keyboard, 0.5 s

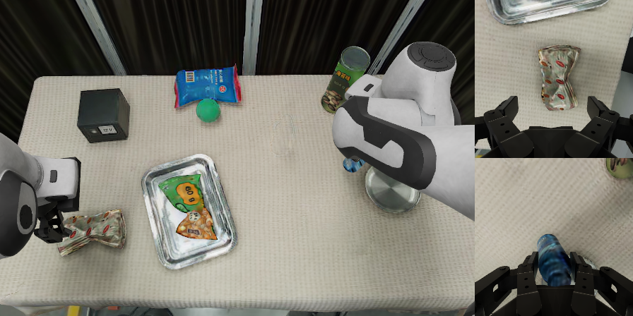R 296 758 341, 2 100 -2, 71 0 70, 40. L -345 726 186, 1 100 0, 12 0 -99, 85. Camera 891, 1 92 39, 100 -1 0

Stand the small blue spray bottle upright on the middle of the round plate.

R> d54 s18 x40 L> x1
